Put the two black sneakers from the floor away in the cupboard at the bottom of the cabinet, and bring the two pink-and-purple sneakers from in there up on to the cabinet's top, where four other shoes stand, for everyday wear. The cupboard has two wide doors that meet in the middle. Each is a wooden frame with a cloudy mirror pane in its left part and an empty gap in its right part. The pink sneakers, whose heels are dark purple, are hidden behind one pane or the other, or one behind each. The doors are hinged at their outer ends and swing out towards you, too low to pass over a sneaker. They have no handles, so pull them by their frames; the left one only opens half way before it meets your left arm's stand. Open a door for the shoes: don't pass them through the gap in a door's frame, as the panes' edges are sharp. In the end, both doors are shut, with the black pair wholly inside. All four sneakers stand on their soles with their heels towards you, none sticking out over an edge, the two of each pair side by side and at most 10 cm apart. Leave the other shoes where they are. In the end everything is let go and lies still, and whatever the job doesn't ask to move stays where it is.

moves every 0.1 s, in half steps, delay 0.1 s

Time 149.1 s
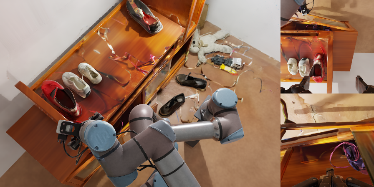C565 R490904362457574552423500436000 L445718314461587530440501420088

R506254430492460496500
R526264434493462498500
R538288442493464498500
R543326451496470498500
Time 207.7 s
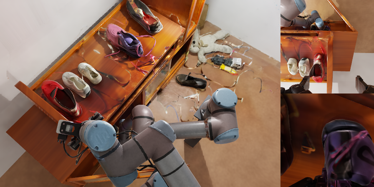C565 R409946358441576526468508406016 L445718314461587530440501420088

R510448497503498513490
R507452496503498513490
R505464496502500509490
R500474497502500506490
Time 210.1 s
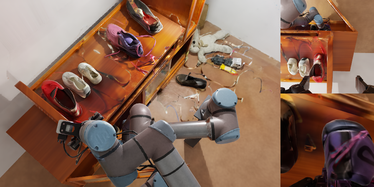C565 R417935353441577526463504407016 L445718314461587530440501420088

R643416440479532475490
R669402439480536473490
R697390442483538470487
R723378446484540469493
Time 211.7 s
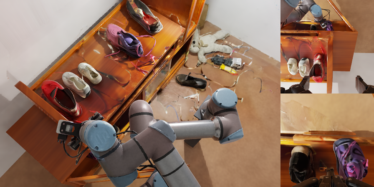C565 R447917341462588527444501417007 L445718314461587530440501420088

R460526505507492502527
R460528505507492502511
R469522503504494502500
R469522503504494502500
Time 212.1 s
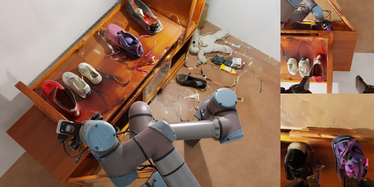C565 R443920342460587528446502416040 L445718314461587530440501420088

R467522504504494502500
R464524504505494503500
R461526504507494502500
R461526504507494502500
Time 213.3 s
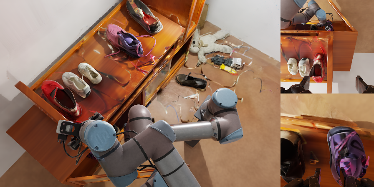C565 R431927343455584530452505412040 L445718314461587530440501420088

R483512501
R484510503
R486510502503498500500
R488510502
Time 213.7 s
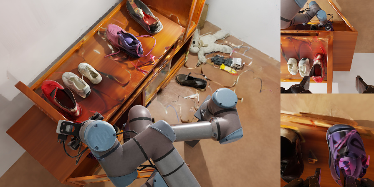C565 R429929343454584530453506412040 L445718314461587530440501420088

R488510502
R491508502503498500500
R493508501
R493506501
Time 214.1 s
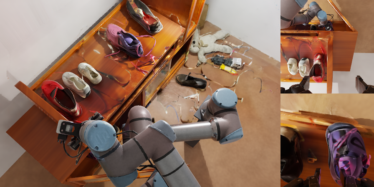C565 R428929343454583530454507412040 L445718314461587530440501420088

R493506501
R493506501501498502500
R493506501
R493506501
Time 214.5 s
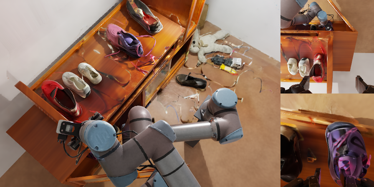C565 R427930343454583530454507411040 L445718314461587530440501420088

R493506501
R493506501500498500500
R493506501
R493506501502498499500
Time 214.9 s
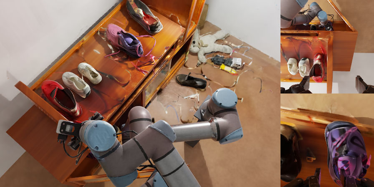C565 R426931343453583530455507411040 L445718314461587530440501420088

R494506502
R496504501
hold
hold
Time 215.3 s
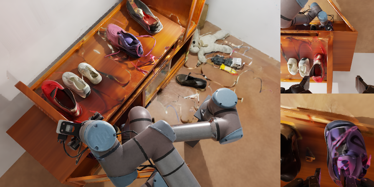C565 R425931343453583530455507411040 L445718314461587530440501420088

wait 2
R497512503
R494522505499500496500
R490532506498500494500
R486540509496500493500
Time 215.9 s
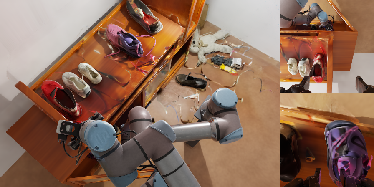C565 R425932343454583531456508411040 L445718314461587530440501420088

R485544510495500491500
R488536507496500493500
R486536509496500493500
R486536509496500493500
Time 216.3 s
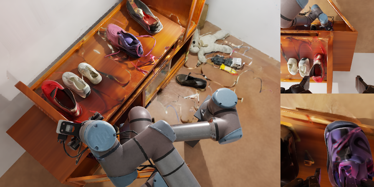C565 R423937344456585529456508411040 L445718314461587530440501420088

R486538509495500491500
R486538509495500491500
R488536507496500493500
R488534507496500493500
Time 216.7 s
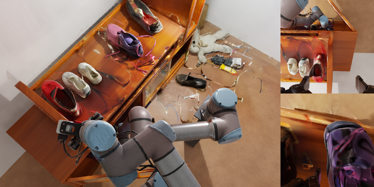C565 R422942345459587528456508411040 L445718314461587530440501420088

R491528505498500494500
R493518504499502496460
R497512503499502498460
R498506501499502498460
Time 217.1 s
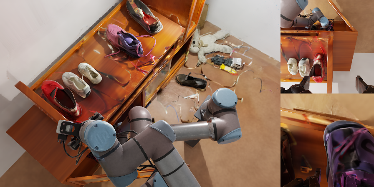C565 R420945346462588527456509410040 L445718314461587530440501420088

hold
R498500501500500500473
R500500500500500500483
R500500500500500500484
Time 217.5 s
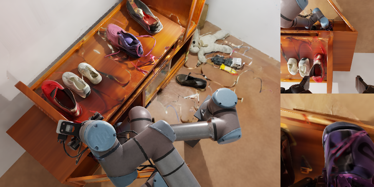C565 R420946346462588527456509411016 L445718314461587530440501420088

R500500500500500500485
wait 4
R504490499500500503490
R509478495502500506490
R513466494504498507490
R512456493505498509490
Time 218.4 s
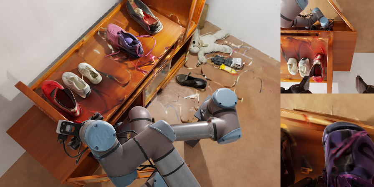C565 R421945346462588527456509411016 L445718314461587530440501420088

R509448492505498512490
R508452494505498512490
R505464496504500507490
R500474497502500506490
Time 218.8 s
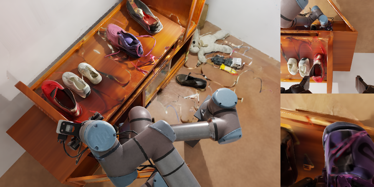C565 R423941346458586529456509411016 L445718314461587530440501420088

R497482497
R496486498
R494490500
R494490500
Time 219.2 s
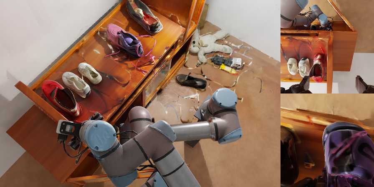C565 R424939345457586529456509411016 L445718314461587530440501420088

R494492500
R496494498
R497496500
hold
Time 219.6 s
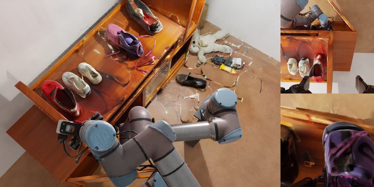C565 R423938345457585529456508411016 L445718314461587530440501420088

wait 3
R504500499
R515492496499504498490
R532478491497508497490
R552458485495516494490
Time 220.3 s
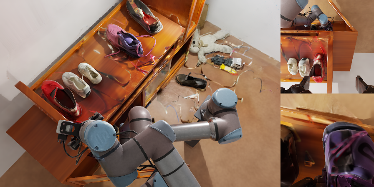C565 R424938345457585529456508411016 L445718314461587530440501420088

R577438480494522492490
R603418476494528490490
R632398473493532488490
R660380476494538487490
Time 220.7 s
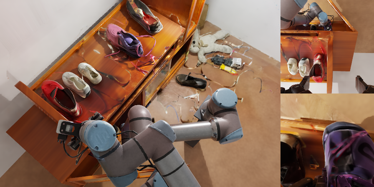C565 R432931343462587531449508415016 L445718314461587530440501420088

R688364478496542485490
R716350483497544487490
R674382490499534490490
R691374497499536490490
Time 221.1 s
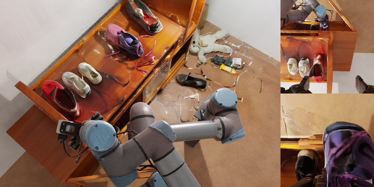C565 R452915340472590534436509424016 L445718314461587530440501420088

R710364504502538490490
R671392505504530492490
R699378513504534492490
R721368521506536492490
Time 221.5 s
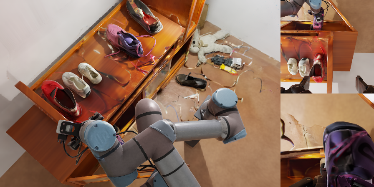C565 R475900340481591538426512434016 L445718314461587530440501420088

R680394519505528493490
R703384528508532494490
R717380535509532495490
R736372545512534495490
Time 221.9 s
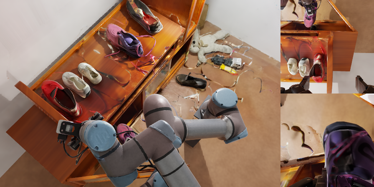C565 R498886342489590542418515445016 L445718314461587530440501420088

R688400538510526497490
R688402541510526497490
R677410542510522497490
R669414543509522498490
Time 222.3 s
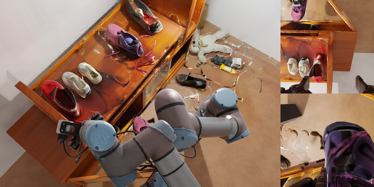C565 R523872347496588547412519456016 L445718314461587530440501420088

R651424540509518498490
R616442533507514499490
R578462521506510500490
R546478514503506500490
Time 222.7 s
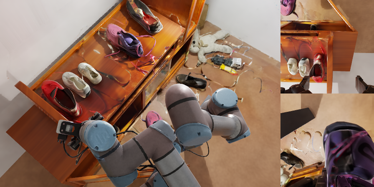C565 R541863351500587550409521464016 L445718314461587530440501420088

R525490508
R514496504
R507498502
hold
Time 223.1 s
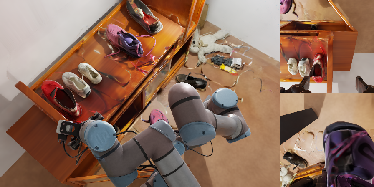C565 R545861353501586551408521466016 L445718314461587530440501420088

hold
R498498501
R490488506
R478474511499500498490
R466454521497500497490
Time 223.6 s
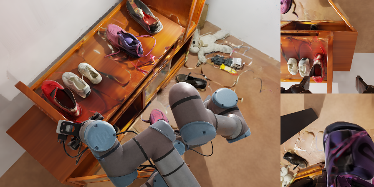C565 R545861353501586551408521466016 L445718314461587530440501420088

R453434531496502495490
R444412545493502495490
R440394559492502496490
R441378573492502496490
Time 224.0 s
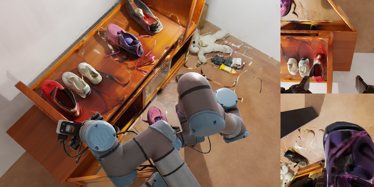C565 R540853356502587549408521466016 L445718314461587530440501420088

R449364585492502496490
R460354596492502496490
R475346604492502496490
R492344609493502498490
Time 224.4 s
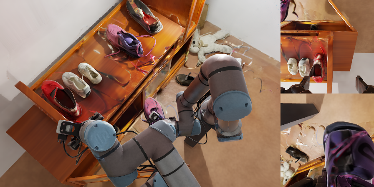C565 R534838366504589546408522467016 L445718314461587530440501420088

R510344609493500498490
R526348606
R543356597
R555368587
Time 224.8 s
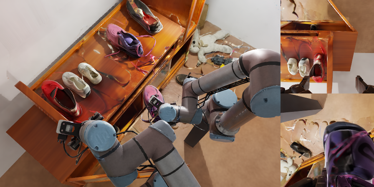C565 R534819379505590544408521466016 L445718314461587530440501420088

R564382577497500500490
R567396564
R565412553
R560428541
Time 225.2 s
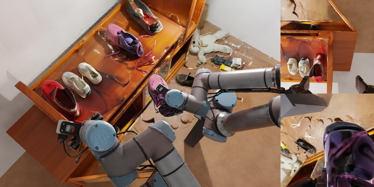C565 R541804389505590543408521466016 L445718314461587530440501420088

R551444530
R538460520
R523474512
R514486507
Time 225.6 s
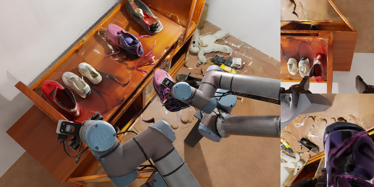C565 R547797393505590542408521466016 L445718314461587530440501420088

R505492503
R501494502
hold
hold
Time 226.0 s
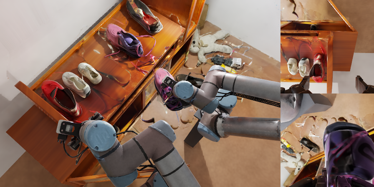C565 R549796393505590542408521466016 L445718314461587530440501420088

hold
hold
R490498503
R466490515500496503490
R430480532497488505490
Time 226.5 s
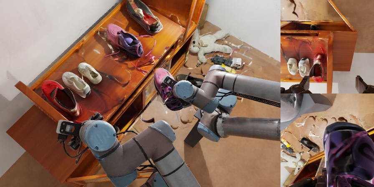C565 R548795393505591542408521466016 L445718314461587530440501420088

R384468555495480507490
R339460583493472511490
R299458612495464512490
R266464641497458515490
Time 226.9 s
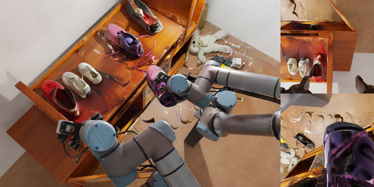C565 R536792399499591541410518459016 L445718314461587530440501420088

R311476617497466513490
R299490637502464514490
R293504655504460515490
R336508628505468512490
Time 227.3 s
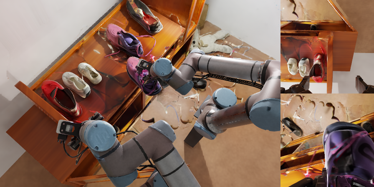C565 R511788414488591539417512445016 L445718314461587530440501420088

R325522647506464513490
R327536658509464514490
R326548669512462514490
R338556668513462512490
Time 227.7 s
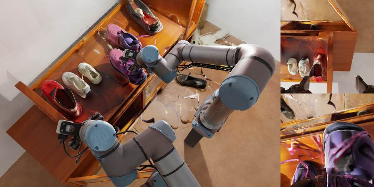C565 R489790432477590538426509434016 L445718314461587530440501420088

R364558649512466511490
R401548615511474509490
R435536575507484505490
R464522544505490503490
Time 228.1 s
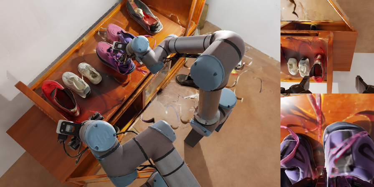C565 R472796450467586538435509424016 L445718314461587530440501420088

R482514523
R492508509
R497504503
R498504501
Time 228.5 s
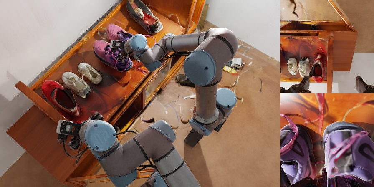C565 R469797454465585539438510422016 L445718314461587530440501420088

hold
hold
hold
hold
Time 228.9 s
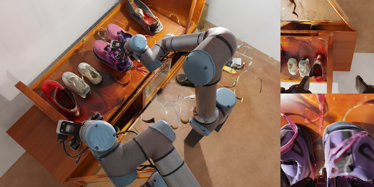C565 R468798454465585539438510422016 L445718314461587530440501420088

hold
R497510503
R494522505
R489532509
R485538510
R483538511
R488528507500502500525
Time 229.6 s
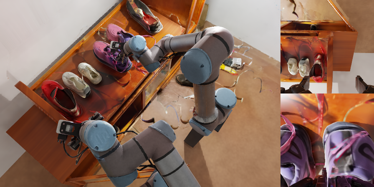C565 R468801455465585539438510422016 L445718314461587530440501420088

R491518505500500500525
R495510504500500500525
R497504503500500500525
R498502501500500500517
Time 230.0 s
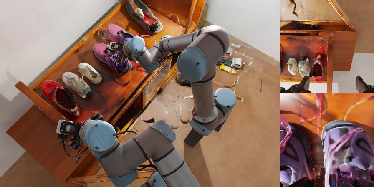C565 R466804456465585539438510422031 L445718314461587530440501420088

hold
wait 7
R503490495
R506478492
R509468489
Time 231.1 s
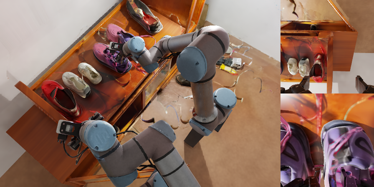C565 R466804456465585539438510422040 L445718314461587530440501420088

R512460487
R514456486
R512460487
R513460484
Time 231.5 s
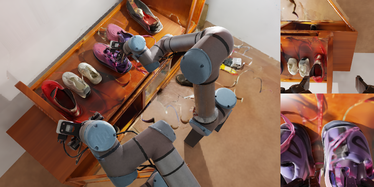C565 R467800455465585539438510422040 L445718314461587530440501420088

R513460484
R513458484
R514456483
R516456484
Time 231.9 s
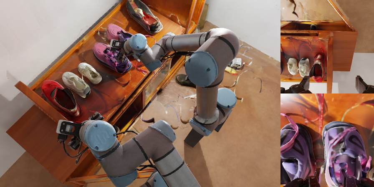C565 R469795453465585539438510422040 L445718314461587530440501420088

R514460486
R509472489
R506482492
R503490495
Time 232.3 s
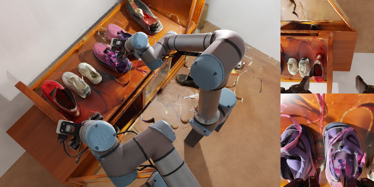C565 R470790452465585539438510422040 L445718314461587530440501420088

R503494497
R503498497
hold
hold
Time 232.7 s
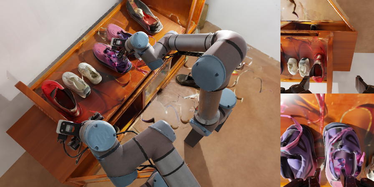C565 R470789451465585539438510422040 L445718314461587530440501420088

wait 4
R515498508
R561496522497500500500
R620492537497498500500
R685492546496496498500
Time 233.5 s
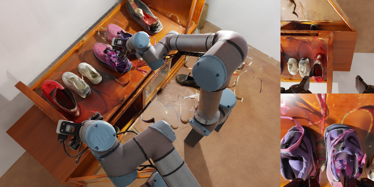C565 R473789452465585539438510422040 L445718314461587530440501420088

R734496539497494500500
R755502524498494501500
R747510504500494503500
R714516487501496504500
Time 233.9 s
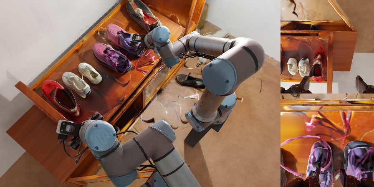C565 R499788457465586537439509421040 L445718314461587530440501420088

R661518480
R604514483
R558510488
R529506494
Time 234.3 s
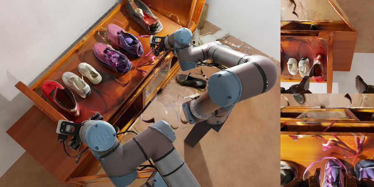C565 R520790456463585537440508420040 L445718314461587530440501420088

R513502497
R506502498
hold
hold
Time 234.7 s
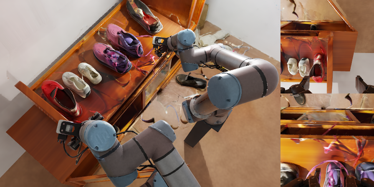C565 R523791455463585537440508420040 L445718314461587530440501420088

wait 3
R504508507
R519528526499498498500
R541562552498496494500
R571602579495494491500
R604642598493492488500
